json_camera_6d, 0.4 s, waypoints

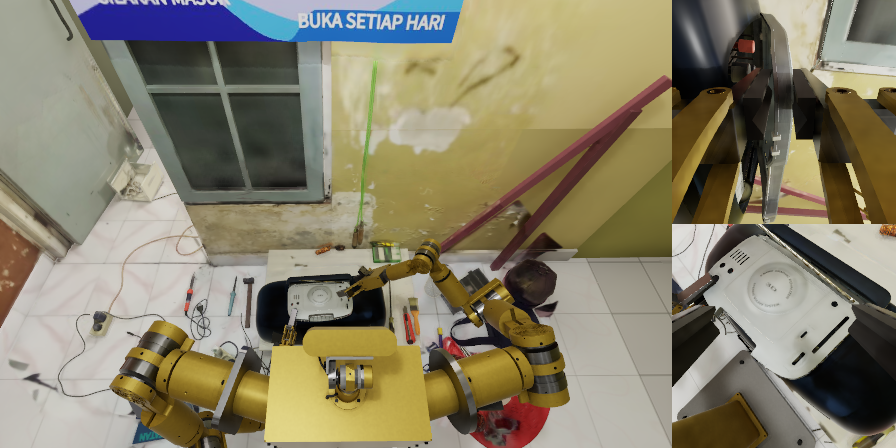R 37 239 1371, -59 31 74, 61 -43 67, 91. L -164 361 1435, 17 -82 55, -8 -57 -82, 14. Camera 1787, 1 -56 -83
{"right": {"position": [0.037, 0.239, 1.371], "rotation": [-0.524, -0.849, -0.064, 0.610, -0.427, 0.667], "gripper": 0.091}, "left": {"position": [-0.164, 0.361, 1.435], "rotation": [-0.982, -0.093, 0.166, -0.085, -0.569, -0.818], "gripper": 0.014}}

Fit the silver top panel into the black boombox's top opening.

{"right": {"position": [0.037, 0.239, 1.371], "rotation": [-0.524, -0.849, -0.064, 0.610, -0.427, 0.668], "gripper": 0.091}, "left": {"position": [-0.163, 0.359, 1.441], "rotation": [-0.980, -0.104, 0.167, -0.081, -0.562, -0.823], "gripper": 0.000}}
